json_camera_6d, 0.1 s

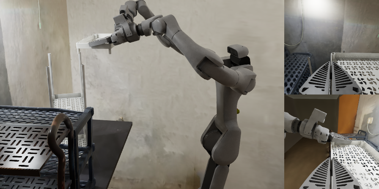R -124 -287 1749, -17 66 -73, -98 -7 17, 3. L -243 -245 1633, -94 23 27, 18 -34 92, 3. Base. Camera 969, 0 -94 -34
{"right": {"position": [-0.124, -0.287, 1.749], "rotation": [-0.066, -0.746, -0.663, -0.983, -0.067, 0.173], "gripper": 0.003}, "left": {"position": [-0.243, -0.245, 1.633], "rotation": [-0.299, -0.914, -0.274, 0.182, -0.337, 0.924], "gripper": 0.003}, "base": [0.000, 0.000, 0.000]}

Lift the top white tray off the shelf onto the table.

{"right": {"position": [-0.124, -0.287, 1.749], "rotation": [-0.065, -0.746, -0.663, -0.983, -0.067, 0.173], "gripper": 0.000}, "left": {"position": [-0.243, -0.245, 1.633], "rotation": [-0.299, -0.914, -0.273, 0.181, -0.335, 0.924], "gripper": 0.000}, "base": [-0.007, 0.007, -0.020]}
